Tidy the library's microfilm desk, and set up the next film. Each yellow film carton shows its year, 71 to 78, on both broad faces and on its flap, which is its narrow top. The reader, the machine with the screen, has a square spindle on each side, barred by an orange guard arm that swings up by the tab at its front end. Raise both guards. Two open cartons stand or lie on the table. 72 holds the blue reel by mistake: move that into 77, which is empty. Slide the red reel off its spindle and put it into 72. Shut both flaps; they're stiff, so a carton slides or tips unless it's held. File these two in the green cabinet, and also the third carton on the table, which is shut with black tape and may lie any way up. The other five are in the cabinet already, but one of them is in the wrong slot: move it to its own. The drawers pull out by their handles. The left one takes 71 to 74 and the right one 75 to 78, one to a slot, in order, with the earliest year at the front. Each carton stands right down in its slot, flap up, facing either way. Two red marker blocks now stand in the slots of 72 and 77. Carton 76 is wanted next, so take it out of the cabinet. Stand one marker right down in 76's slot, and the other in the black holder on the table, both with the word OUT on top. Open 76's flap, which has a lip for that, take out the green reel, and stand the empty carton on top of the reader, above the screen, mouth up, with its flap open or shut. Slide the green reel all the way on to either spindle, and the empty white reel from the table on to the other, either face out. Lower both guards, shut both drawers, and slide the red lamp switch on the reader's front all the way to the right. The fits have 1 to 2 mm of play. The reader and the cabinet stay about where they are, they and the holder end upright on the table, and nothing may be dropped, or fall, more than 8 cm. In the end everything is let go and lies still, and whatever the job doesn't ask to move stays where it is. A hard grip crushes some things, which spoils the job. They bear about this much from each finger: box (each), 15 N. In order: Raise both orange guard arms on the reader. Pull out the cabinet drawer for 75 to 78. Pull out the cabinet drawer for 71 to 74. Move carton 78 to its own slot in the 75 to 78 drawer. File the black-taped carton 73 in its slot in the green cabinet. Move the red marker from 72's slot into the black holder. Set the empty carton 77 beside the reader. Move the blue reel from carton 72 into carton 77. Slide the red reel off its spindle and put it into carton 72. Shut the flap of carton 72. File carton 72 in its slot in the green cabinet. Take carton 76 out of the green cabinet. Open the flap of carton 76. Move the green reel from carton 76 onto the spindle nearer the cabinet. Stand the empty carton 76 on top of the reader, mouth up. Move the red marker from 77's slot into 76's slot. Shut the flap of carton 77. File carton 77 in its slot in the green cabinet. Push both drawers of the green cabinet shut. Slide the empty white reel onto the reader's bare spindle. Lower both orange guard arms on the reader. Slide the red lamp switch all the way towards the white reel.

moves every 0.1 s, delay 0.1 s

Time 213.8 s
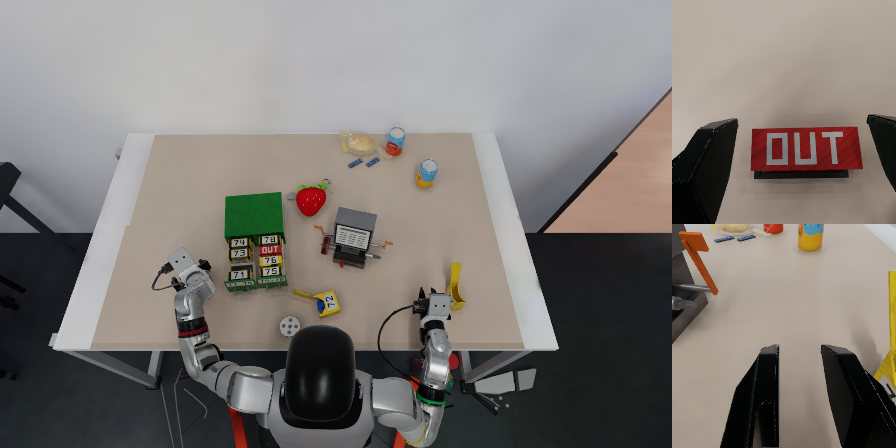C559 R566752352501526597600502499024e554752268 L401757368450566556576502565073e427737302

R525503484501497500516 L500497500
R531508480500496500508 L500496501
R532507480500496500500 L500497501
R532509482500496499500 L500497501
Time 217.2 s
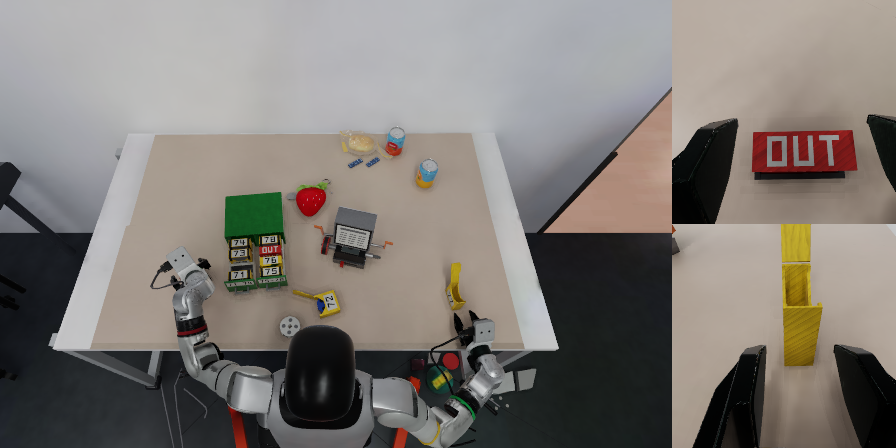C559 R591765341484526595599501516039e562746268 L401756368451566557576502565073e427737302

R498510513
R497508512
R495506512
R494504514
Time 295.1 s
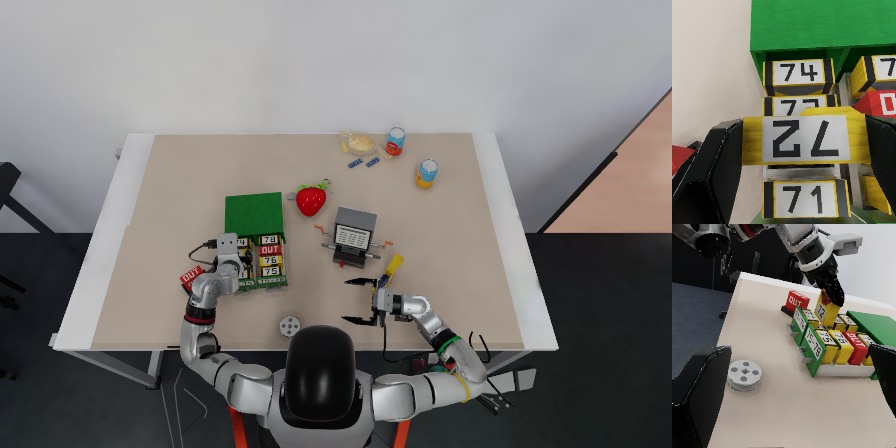C559 R508732337401504512510476597079e575724292 L436747376490566574599503511062e426730307

L500511500497500498500
L501512500497500498500
L501512500497499498500
L501512500497499499500
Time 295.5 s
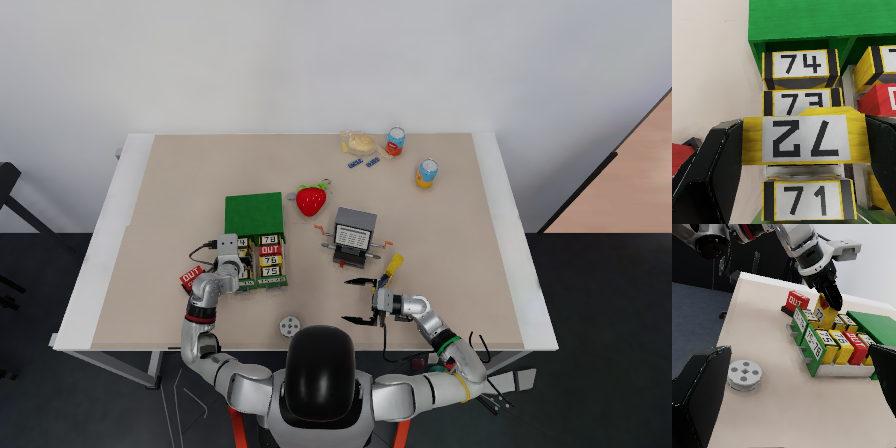C559 R508732337401504512510476597079e575724292 L436750376490568572599503511062e426730307

L501508500
L501505500
L502503500
L502502500
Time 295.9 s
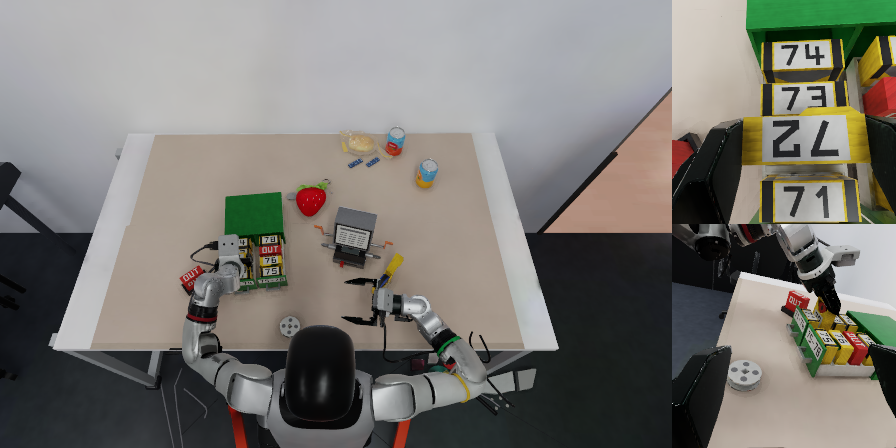C559 R508732337401504512510476597079e575724292 L436752376489570571599504511062e427731307

L502502500
L502502500
L501501500
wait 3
L501503500
L501505500500501499500
L500506500
L499505499
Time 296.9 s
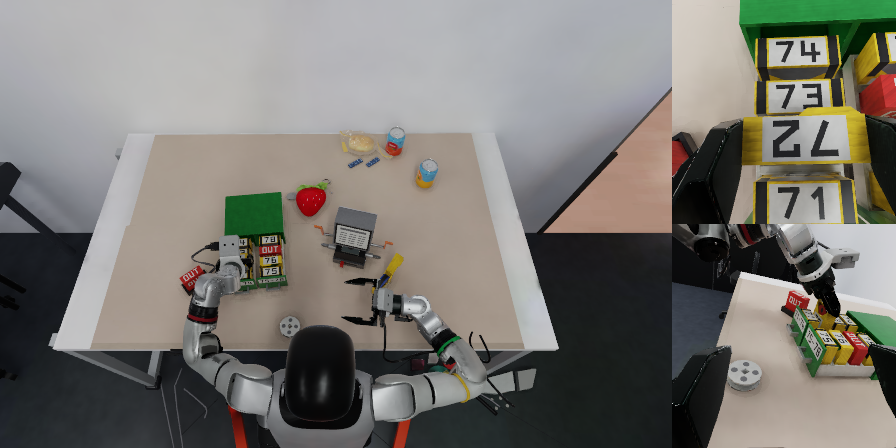C559 R508732337401504512510476597079e575724292 L436754376491570570599502511062e427732307

L499503500
L500503500
L500503500
L500504499
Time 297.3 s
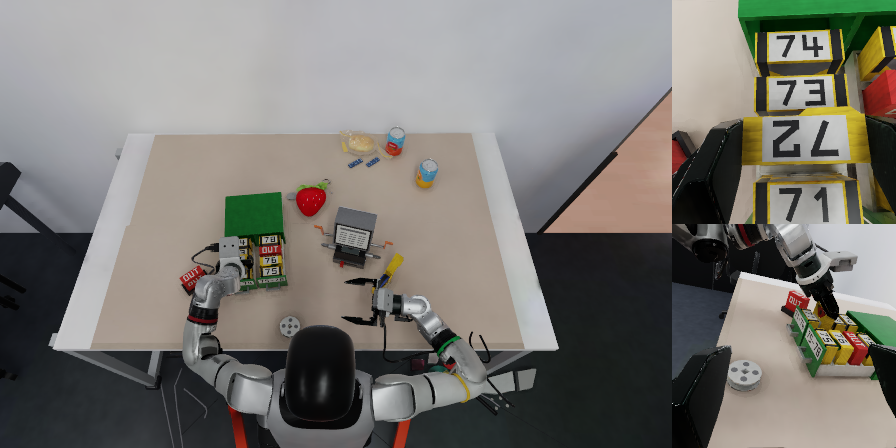C559 R508732337401504512510476597079e575724292 L436755376491570571599502511062e427732306

L500503499
L500502499
hold
hold
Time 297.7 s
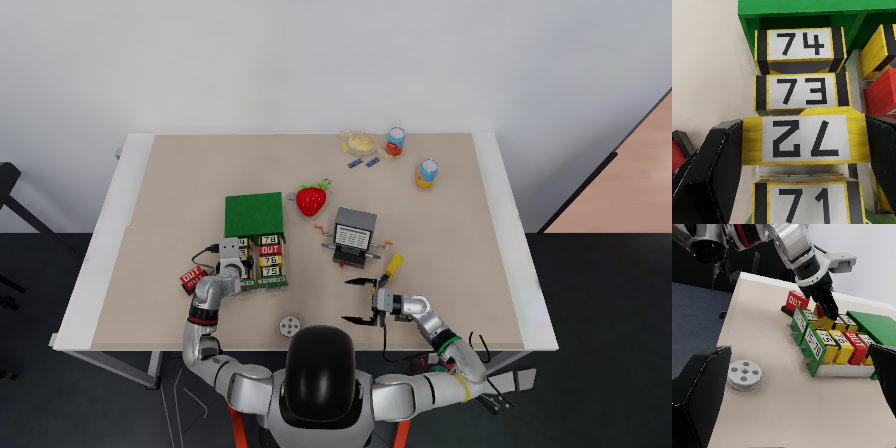C559 R508732337401504512510476597079e575724292 L436756376491570571599501511062e427733306

L500506500
L500511500
L500514500
L500514500
L500508500500500500514
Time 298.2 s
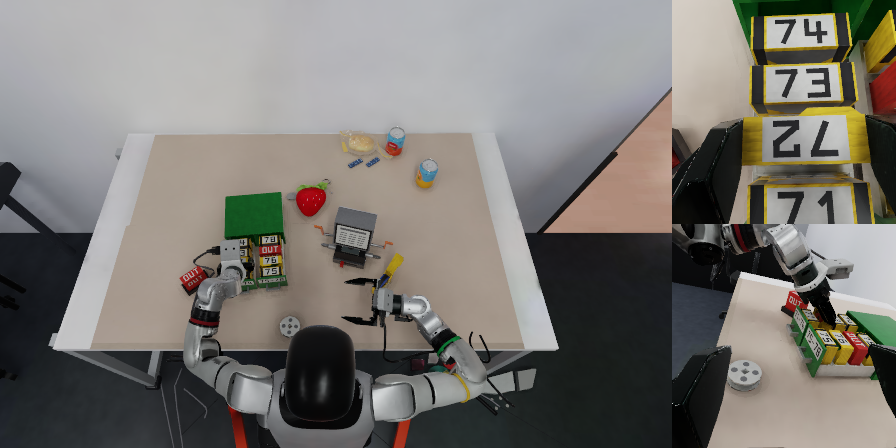C559 R508732337401504512510476597079e575724292 L436759376491570571599501511062e427734305

L500503500500500500511
L500500501500500500506
hold
hold
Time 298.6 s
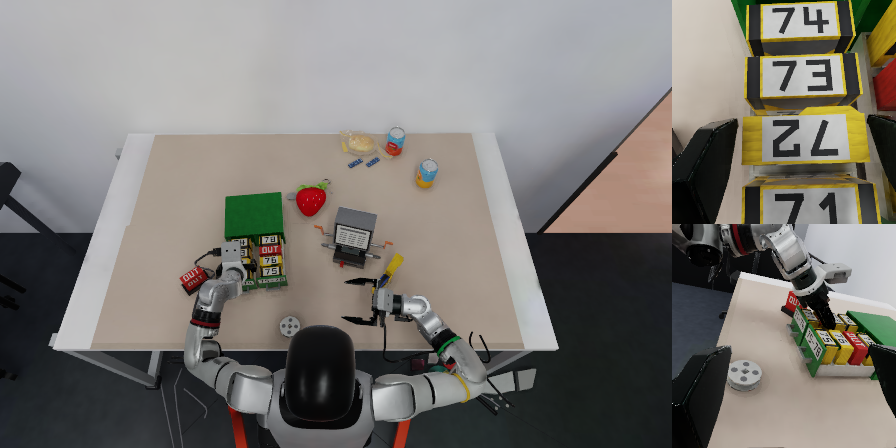C559 R508732337401504512510476597079e575724292 L436761376491571570599501511073e427735305

hold
L500489501
L500480501
L511478501501501500500
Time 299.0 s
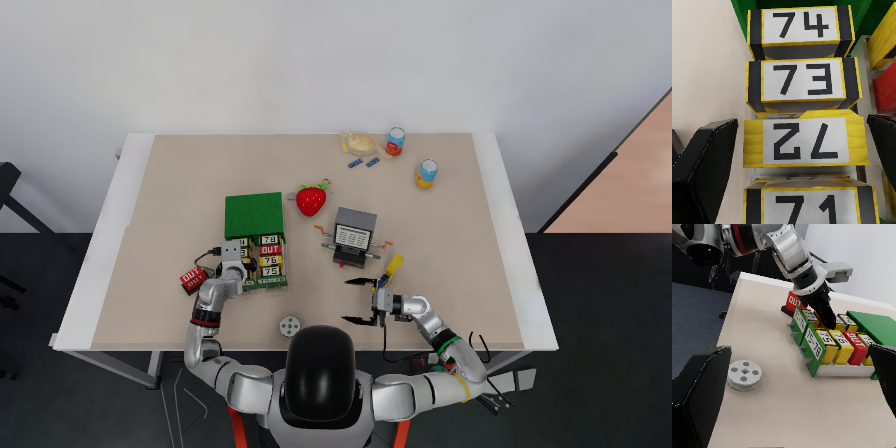C559 R508732337401504512510476597079e575724292 L436759376491570571599502511073e427734306

L519481501501502500500
L530488504502502500500
L533494505502501500500
L531498504502500500500
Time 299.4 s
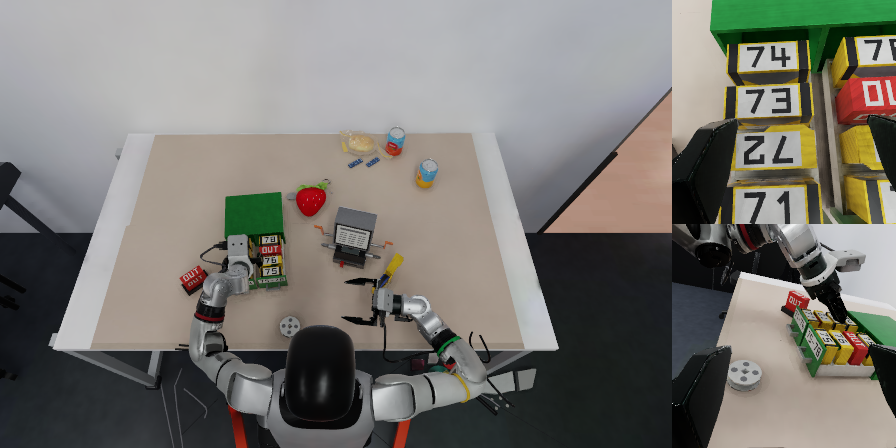C559 R508732337401504512510476597079e575724292 L443753377492569572600502510073e430734309

L524498504502500500500
L515498502e512508506
L512499502502500501500e513509505
L510499502
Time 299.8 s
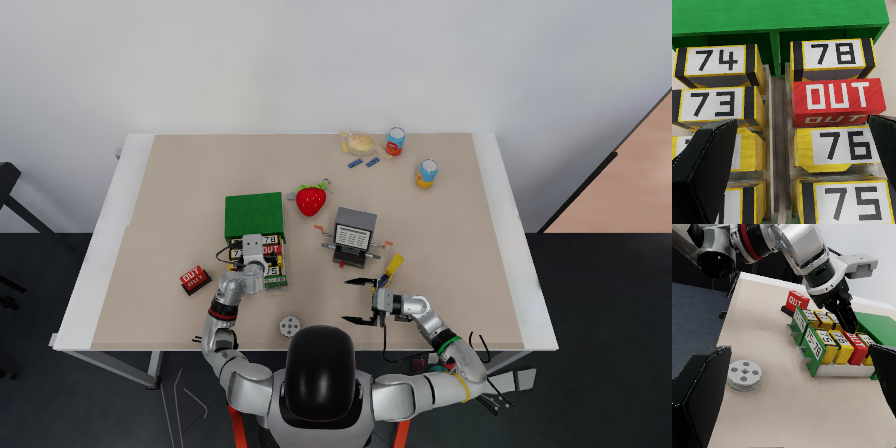C559 R508732337401504512510476597079e575724292 L452753378493568573600501509073e435737312

L508498503503499502500
L509499502
L510499502
L510500502502500500500
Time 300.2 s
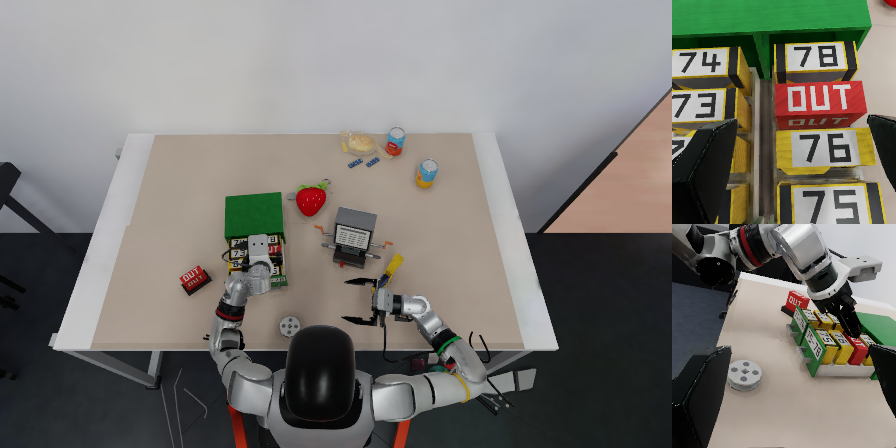C559 R508732337401504512510476597079e575724292 L455753379492566575599501510073e438739313

L510500502
L509499502
L505501501
L503500501
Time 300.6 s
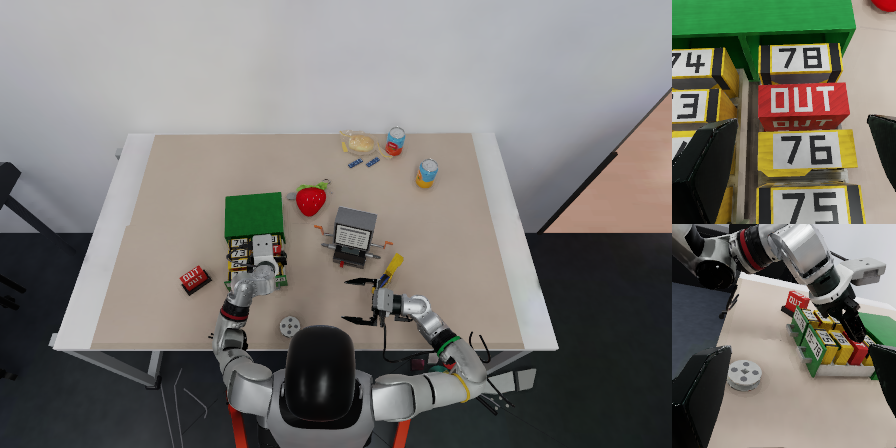C559 R508732337401504512510476597079e575724292 L457754379492565576599500511073e440740313

L502499500
L502499500
L503499500
L502499500
hold
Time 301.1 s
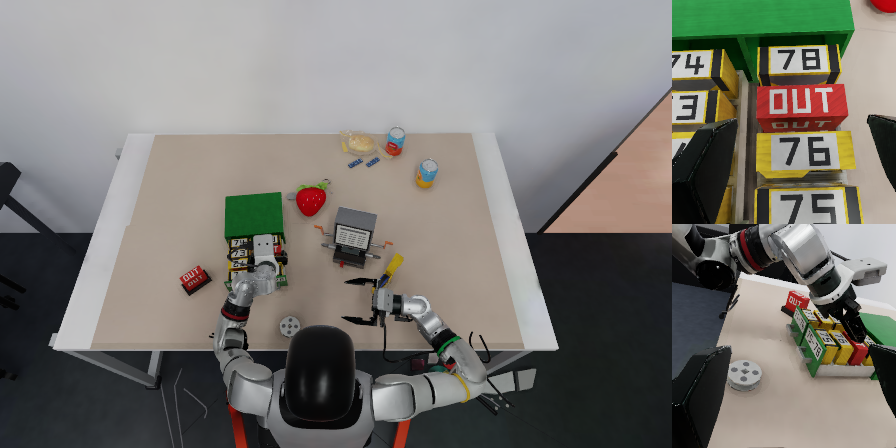C559 R508732337401504512510476597079e575724292 L458753379491564576599501511073e440740313

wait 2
L501506500
L501510500
L500512500
L499509500
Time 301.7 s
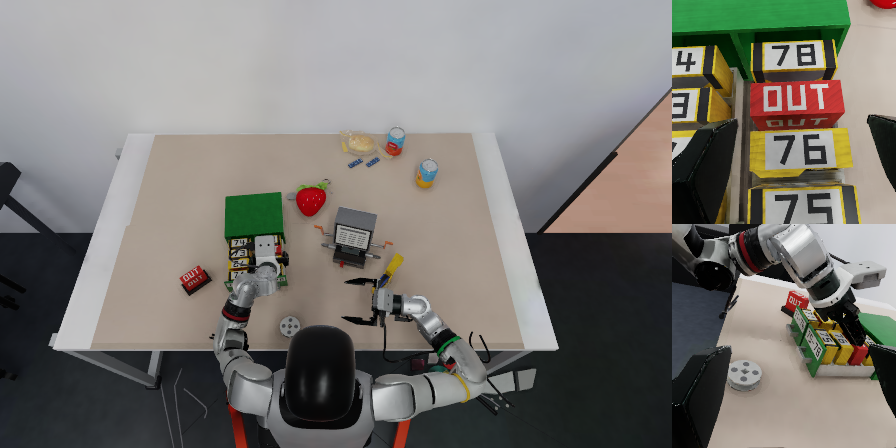C559 R508732337401504512510476597079e575724292 L458755379492565576600501510073e440741313

L499508500
L498509500
L498510499
L498510499
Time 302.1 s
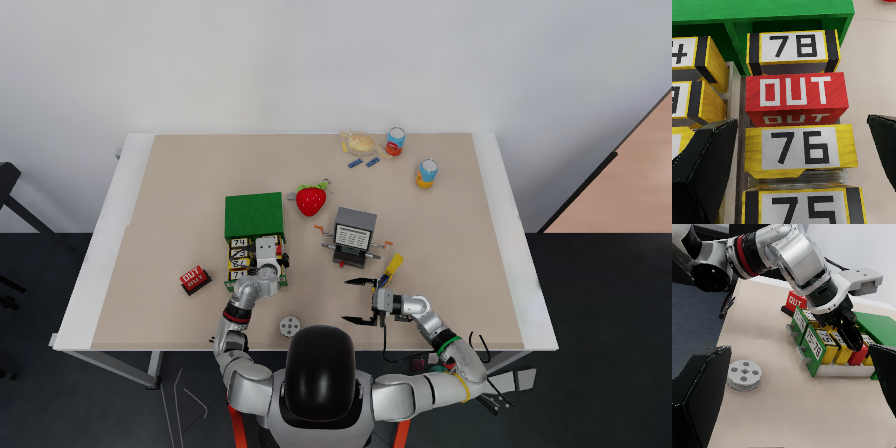C559 R508732337401504512510476597079e575724292 L459758379492564576600501510073e440742312

L498509500
L499506500
L499504500
L498504499500498501495
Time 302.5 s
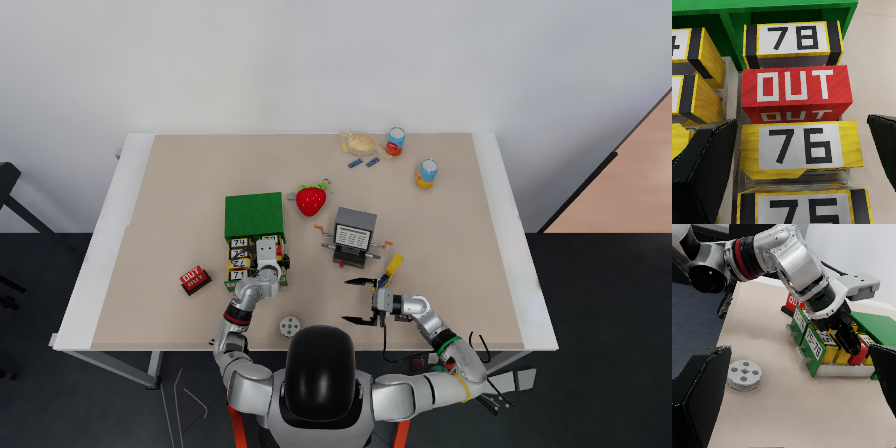C559 R508732337401504512510476597079e575724292 L459759379492564576600501510073e440742311

L497504499500498501495
L497503499500499501494
L498502499500499500494
L498501499500499500494
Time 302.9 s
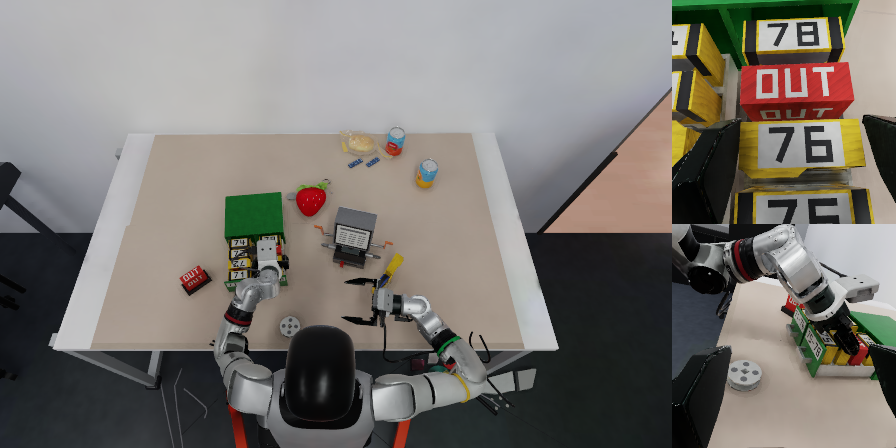C559 R508732337401504512510476597079e575724292 L459760379491564576599501510066e440743311

L498501500500500500494
L499500500500500500494
L500500500500500500495
L500500500500500500495
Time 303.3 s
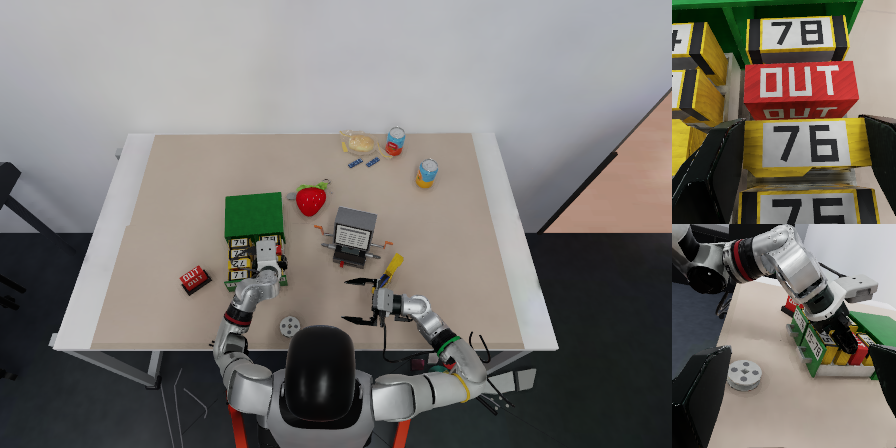C559 R508732337401504512510476597079e575724292 L458760379491564576599501511062e440743311

L500500500500500500495
L500500500500500500507
hold
hold
hold
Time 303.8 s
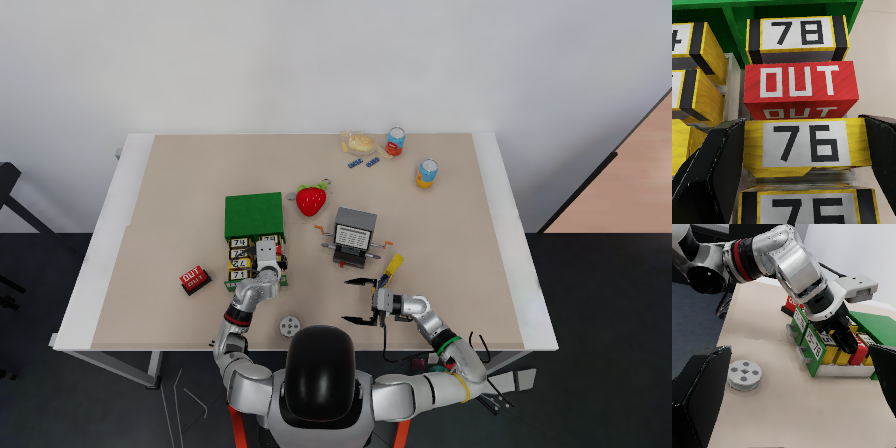C559 R508732337401504512510476597079e575724292 L458760379491564576599501511062e440743311

L500492500
L500483500
L501476500502500500500
L501473499504500500500
L502468497509501501500
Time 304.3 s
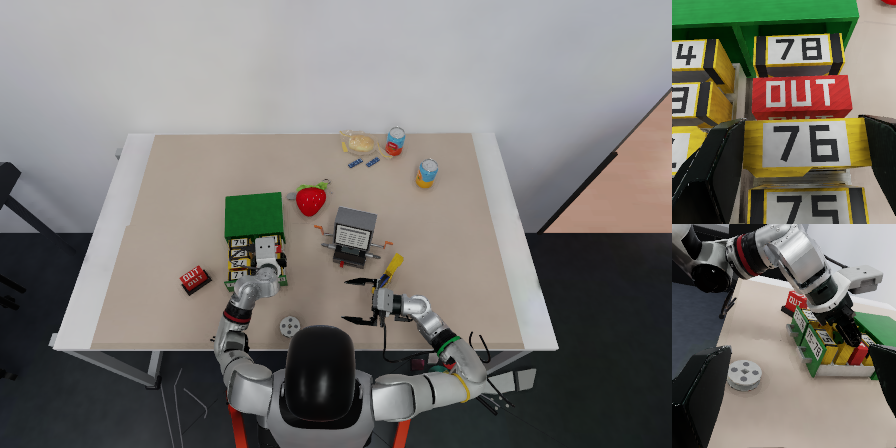C559 R508732337401504512510476596079e575724292 L458755379490563577599502511062e440742312

L502462496514501502500
L506464494515507501500
L510472492512512499500
L515480489507518499500
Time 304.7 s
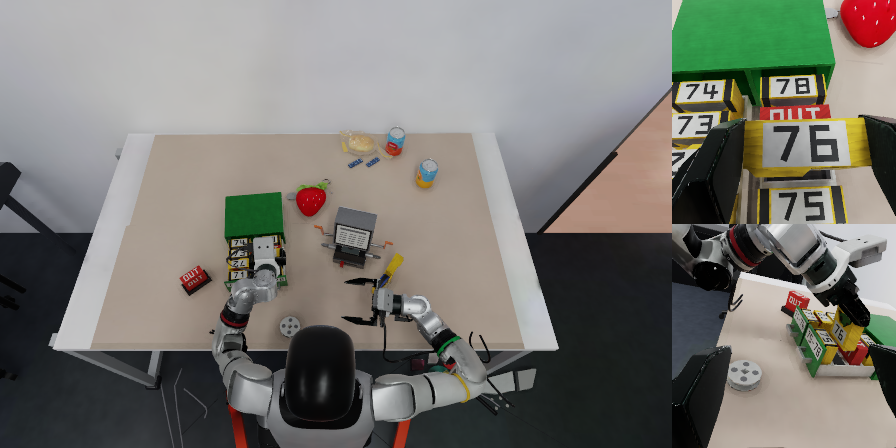C559 R508732337401504512510476596079e575724292 L459744378493552585600501508062e439741312

L519485487505521499500
L518489485503523499500
L518492484502523499500
L516493483502523500500
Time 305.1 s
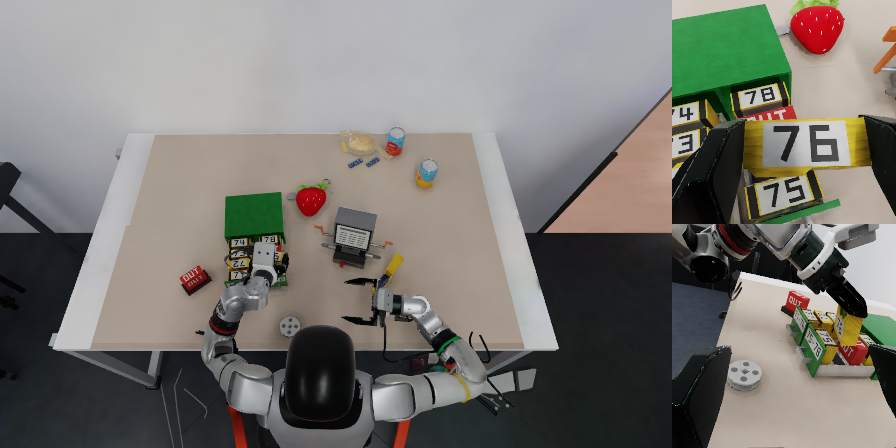C559 R508732337401504512510476596079e575724292 L464739373515547587599500483062e433739308

L516495482502523500500
R491507503497497498500 L513496482502522501500
R483514505495494496500 L512497482501522501500
R475524507492492493500 L510498483501520501500e484488485
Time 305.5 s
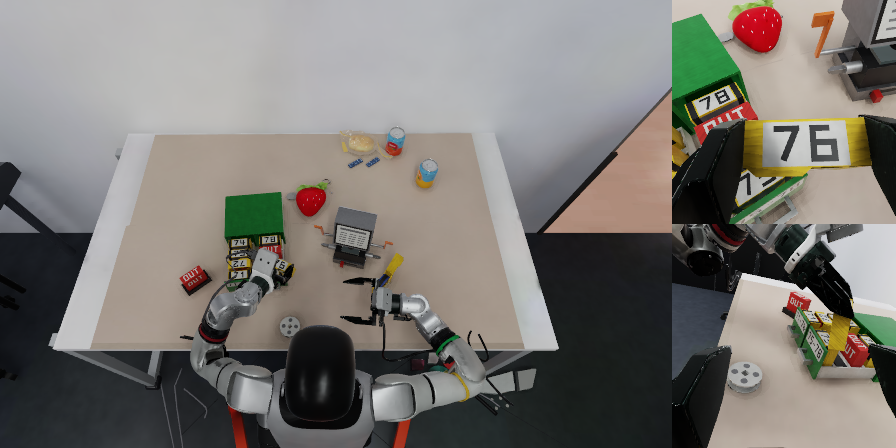C559 R506733338401504509508477597079e574725294 L470738366540546580589500455062e429737304

R473531507490491491500 L509500484501519501500e486488486
R477527506491492492500 L508498489501514500500
R477528507491492491500 L509499489501515500500
R475529507490491491500 L508501487500516501500
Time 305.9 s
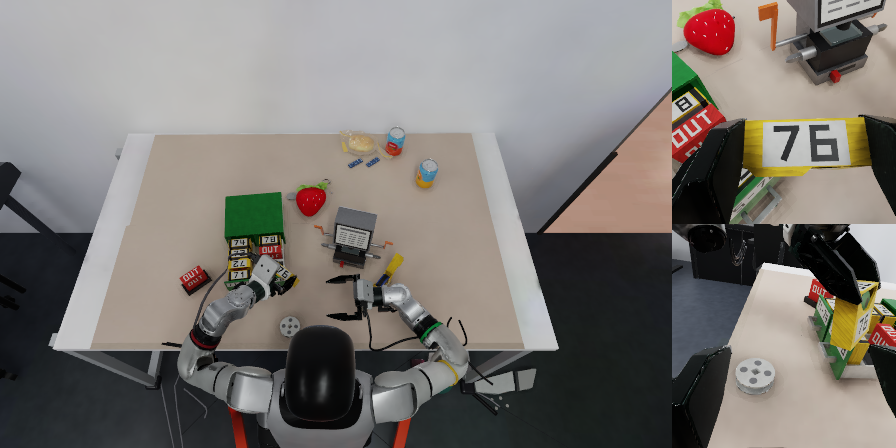C559 R497740340401511498496486599079e567731303 L473739360556546569577501437062e424734300

R478525506492492492500 L505502489500513501500
R481524506492493492500 L507502488500515501500
R481523506493493493500 L508502485500518501500
R486516504495495495500 L505502490500513501500
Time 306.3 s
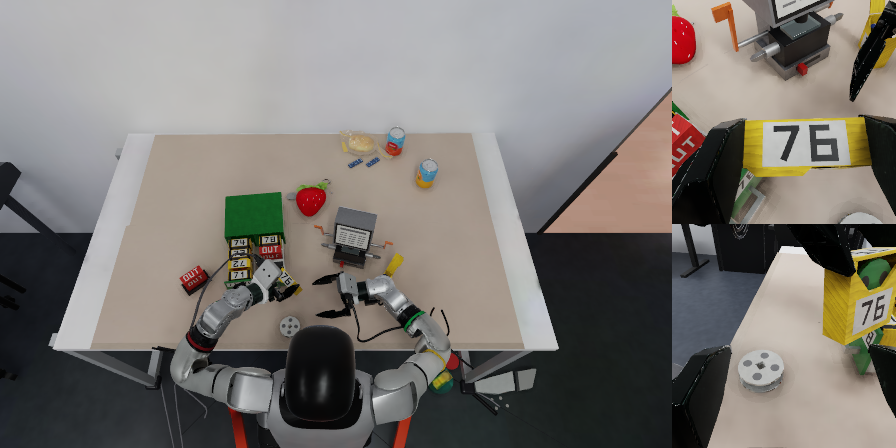C559 R489748343402517487486498599079e560733310 L476739355568547556563501423062e422732297

R495509503498498496500 L505503490500513500500
R499503500 L507504487499516500500
L504503491500512501500
R498499499 L504503492500512500500
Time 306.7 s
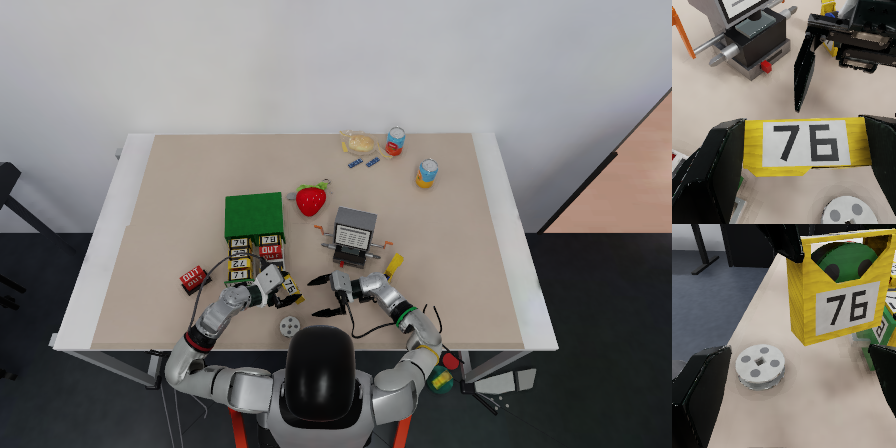C559 R487752344403520484484502599079e556734313 L479741350577548542548500412062e420730296

R498499499 L504503492499512500500
R498499499 L504503492499512500500
L502502495500508500500
L502501496500506500500
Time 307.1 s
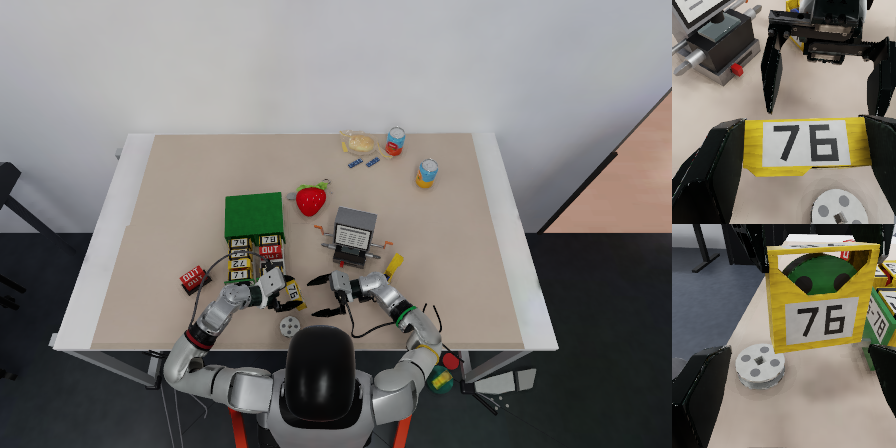C559 R486752344404521483483502599079e556734313 L481742346583548529534499406062e420729297

L502501496500507500500
L502502496500508500500
L502502496500508500500
L503501496500508500500
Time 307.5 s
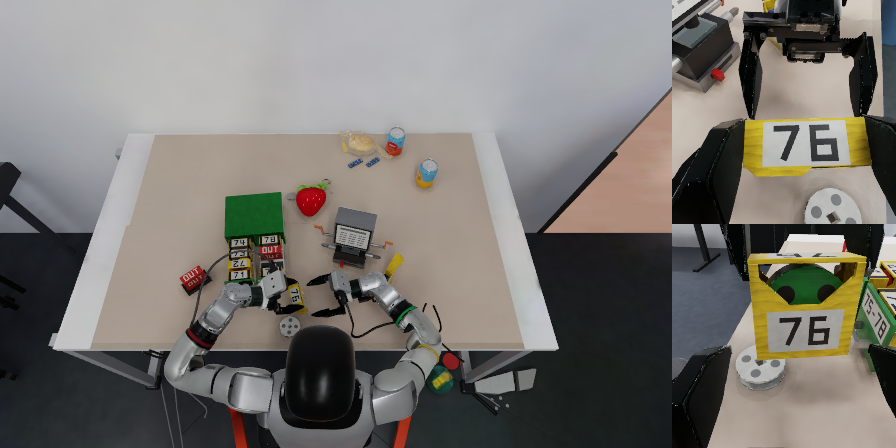C559 R486751343404521483483502599079e556734313 L483742343585548521524499403062e420729297

L501500498500505500500
hold
L498499502
L498499503
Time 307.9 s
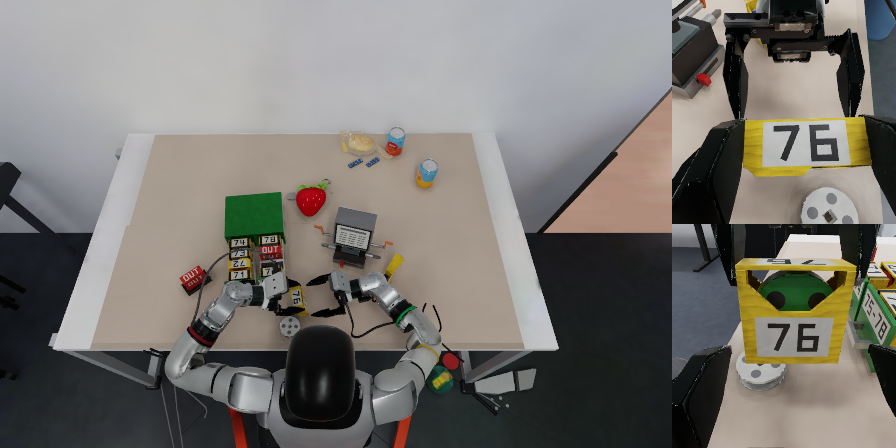C559 R486751343404521483483501599079e556734313 L484743342586548515518499402062e421728298

L499499503
L499499502
hold
hold
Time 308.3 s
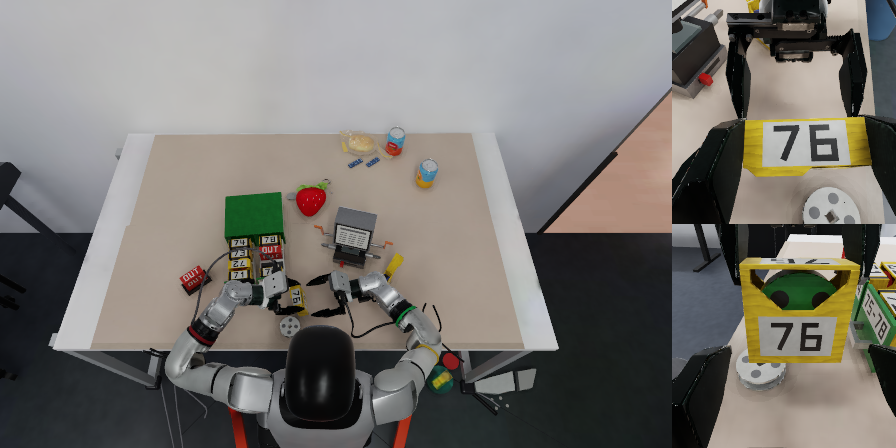C559 R486751343404521483483501599079e556734313 L483743343587548516519499402062e421728298

hold
R496502499499500499500
R492503497
R490504497498500498500
R494503498
R495503499
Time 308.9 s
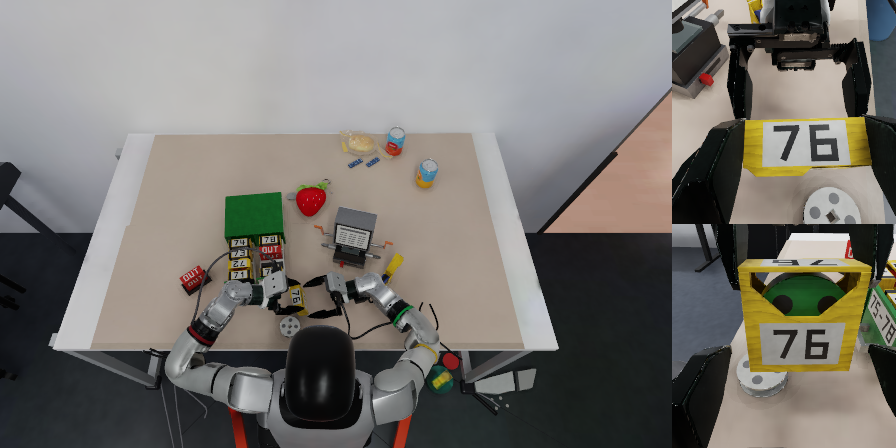C559 R484752342404521482482503598079e555734314 L483743343586548516519499402062e421728298

R494503499
R493502499
R493502499
R494503499
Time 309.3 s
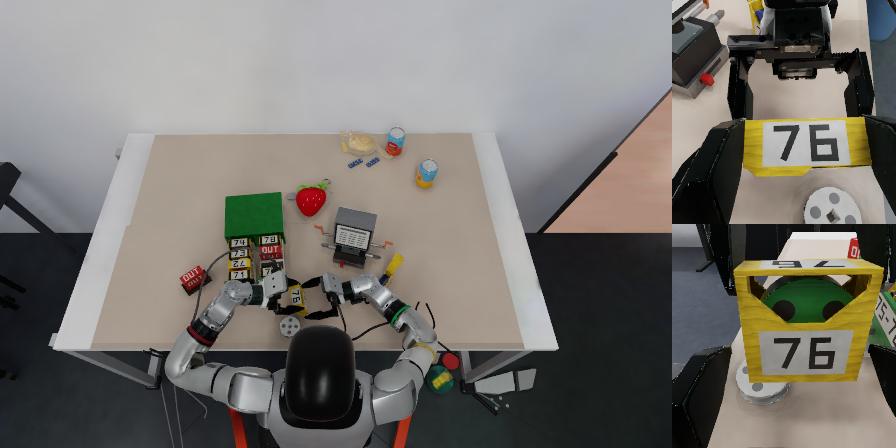C559 R481753342404522482482504598079e553735314 L483743343586548516519499402062e421728298

R496502499
hold
R500500500500500500495
R500500500500500500495
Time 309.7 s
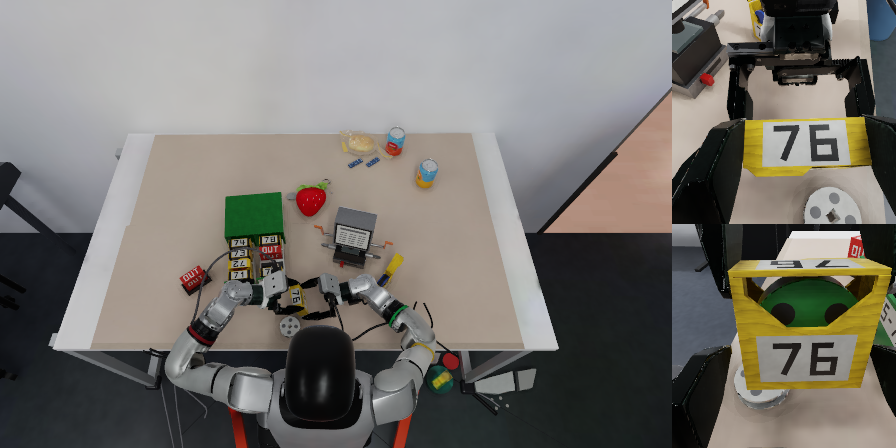C559 R480753342404522482483504598079e553735315 L483743343586548516519499402062e421728298

R500500500500500500494
R500500500500500500494
R500500500500500500494
R500500500500500500494
